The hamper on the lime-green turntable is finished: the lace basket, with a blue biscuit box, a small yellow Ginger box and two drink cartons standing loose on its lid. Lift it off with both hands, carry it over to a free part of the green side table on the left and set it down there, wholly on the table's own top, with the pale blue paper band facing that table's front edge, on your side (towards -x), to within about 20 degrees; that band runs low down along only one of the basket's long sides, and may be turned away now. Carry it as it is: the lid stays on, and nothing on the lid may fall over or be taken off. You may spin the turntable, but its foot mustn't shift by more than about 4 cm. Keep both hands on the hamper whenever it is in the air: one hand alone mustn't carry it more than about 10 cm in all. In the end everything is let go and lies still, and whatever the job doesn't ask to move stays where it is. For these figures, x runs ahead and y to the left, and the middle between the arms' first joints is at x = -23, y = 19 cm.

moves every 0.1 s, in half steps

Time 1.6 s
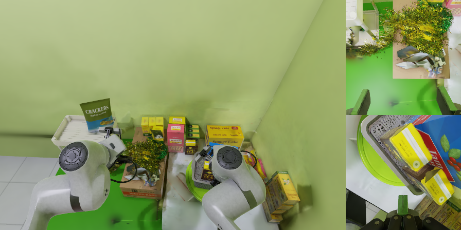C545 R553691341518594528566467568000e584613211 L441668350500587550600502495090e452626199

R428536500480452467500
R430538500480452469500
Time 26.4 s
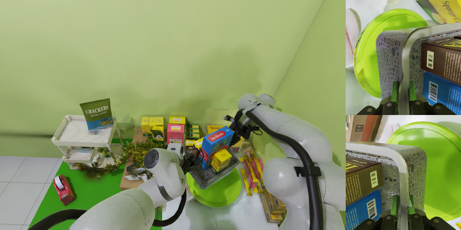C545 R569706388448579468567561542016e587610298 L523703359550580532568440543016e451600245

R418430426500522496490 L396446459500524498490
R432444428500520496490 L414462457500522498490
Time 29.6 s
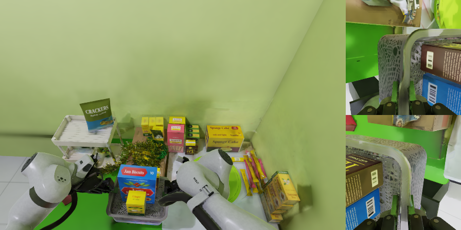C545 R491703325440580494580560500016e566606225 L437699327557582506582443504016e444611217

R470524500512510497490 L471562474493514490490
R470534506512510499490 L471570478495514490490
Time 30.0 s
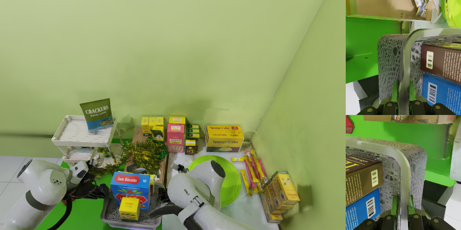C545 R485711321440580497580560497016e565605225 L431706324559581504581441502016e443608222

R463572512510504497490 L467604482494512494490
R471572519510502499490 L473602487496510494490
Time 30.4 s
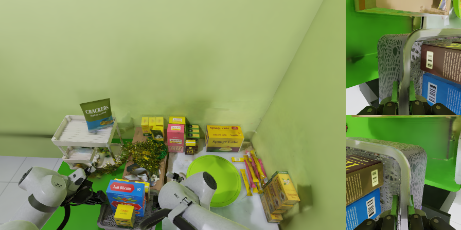C545 R480723318440580499580560495016e563602236 L426719323559581502581441500016e439604232

R486564533510500499490 L488590497496508496490
R490564538510498499490 L492590502498506496490
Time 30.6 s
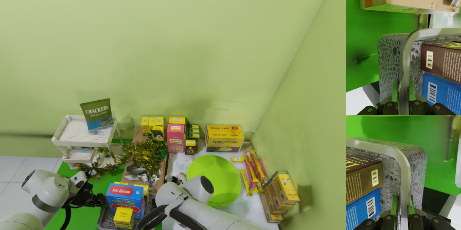C545 R478728317440580499580560495016e562601244 L424725322559581501581441500015e437603238

R492566542510498499490 L494592504498504494490
R494568544510498499490 L498594504500504494490
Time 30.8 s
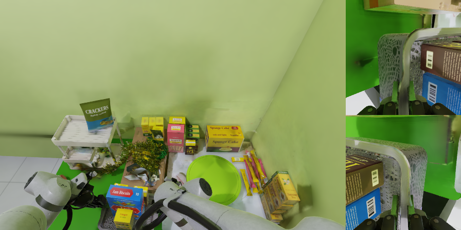C545 R478733318440580500580560495016e561600252 L423730323559580501580441499015e436602244

R496572542508498498490 L498596502498504496490
R498568540508498498490 L500590502
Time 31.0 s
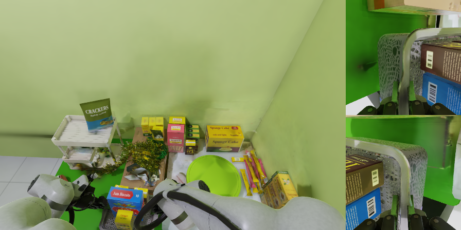C545 R477738318440580500580560495016e560600261 L423736323560580501580440499015e435601252

R498562540508498498490 L500582500
R498544538508498498490 L500562498
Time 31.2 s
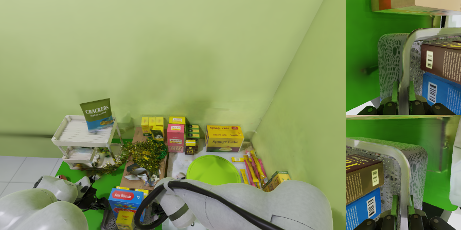C545 R477743319440580500580560495016e559601271 L423740324560580501580440498015e435600259

R498534538508496498490 L500552498
R500526540508496498490 L502544498
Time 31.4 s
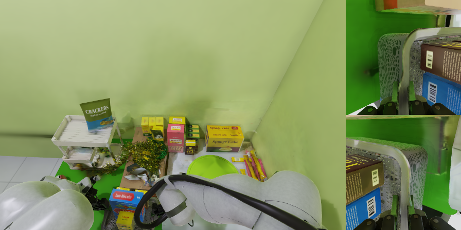C545 R477746319439579499579561494016e559603277 L423743324559581500581441498015e436600265

R502520540510496499490 L504540498
R504518536510498497490 L506538496
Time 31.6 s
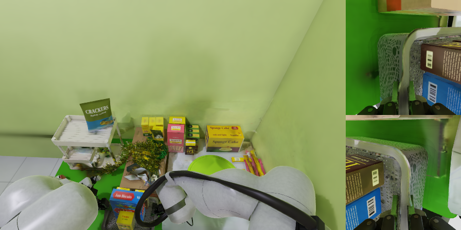C545 R477748320439579499579561494016e559604281 L422745325559581500581441498015e436600269

R506518534510498497490 L508536494
R506516532510498497490 L508534492
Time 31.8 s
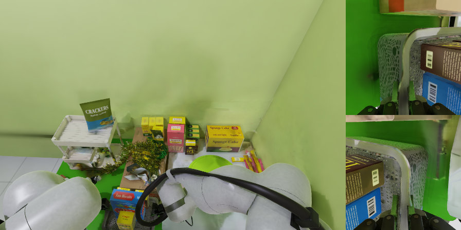C545 R476749320439579499579561494016e559605283 L422746325559581500581441498015e437600272

R506516532510498497490 L509534490
R509518528510496495490 L511534489
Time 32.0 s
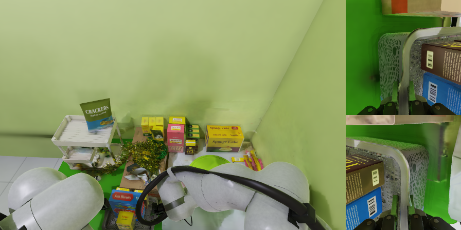C545 R476749321438578500578562495016e559605285 L422748326559581500581441498015e437601275

R511518527508496494490 L513530487
R513518523508496492490 L517526485
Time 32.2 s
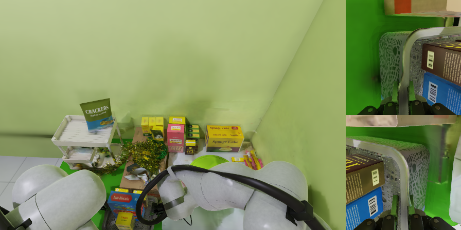C545 R475750321437578500578562495016e559605286 L421749326559581500581441498015e438601277

R515516523506498492490 L519522485
R517516523506498492490 L521518487496500496490
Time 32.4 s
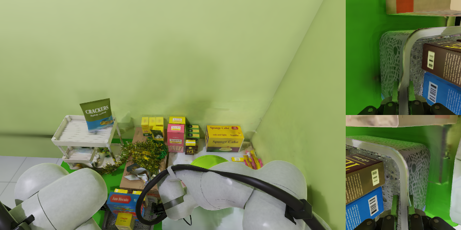C545 R475750321437578500578563496016e559606286 L421749326559581500581441498014e438601278

R517514523506498492490 L523516487496498494490
R517514523506498492490 L523516487498498494490
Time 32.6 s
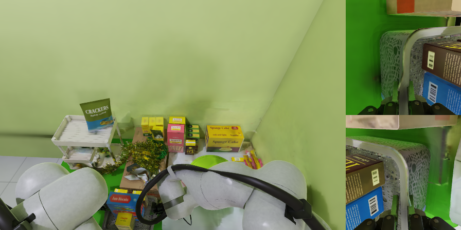C545 R475750322438578500578562496016e559606286 L421749326559581500581441498014e438601279

R517514519504498492490 L523514485
R515516513502498494490 L521514483
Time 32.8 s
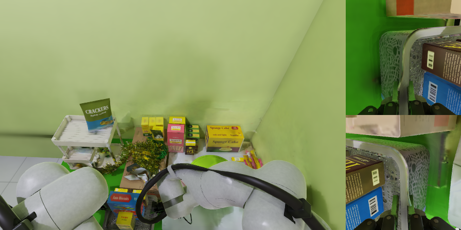C545 R476750323438579501579562497015e559606286 L421749327559581501581441498014e438601279

R514516509502498494490 L519514481
R514516507 L519514481496502498490
